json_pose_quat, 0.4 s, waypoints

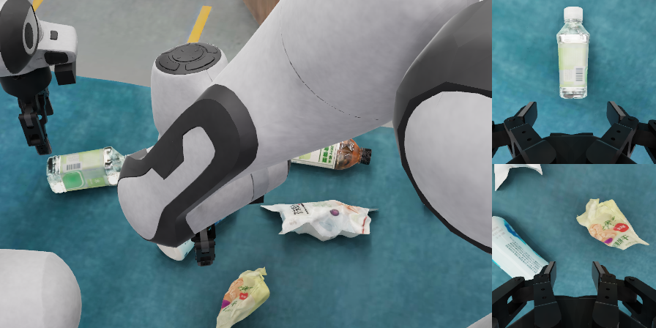R 264 75 126, -4 0 -100, -95 -32 3, 44. L 427 380 138, 0 1 -100, -94 -35 0, 85. Camera -179 -65 829, 65 11 -76, 17 -99 0
{"right": {"position": [0.264, 0.075, 0.126], "rotation": [0.009, 0.812, -0.584, -0.015], "gripper": 0.044}, "left": {"position": [0.427, 0.380, 0.138], "rotation": [0.003, -0.822, 0.569, 0.002], "gripper": 0.085}}

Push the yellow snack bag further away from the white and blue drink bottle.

{"right": {"position": [0.229, 0.063, 0.129], "rotation": [0.004, 0.750, -0.662, 0.000], "gripper": 0.042}, "left": {"rotation": [0.002, -0.822, 0.570, 0.001]}}
